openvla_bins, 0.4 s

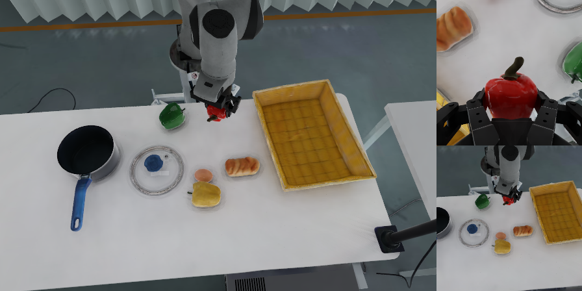R 0 -114 896, 0 46 89, -91 -38 19, 57. Camera 882, 0 -46 -89

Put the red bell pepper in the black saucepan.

82 137 123 129 126 125 51
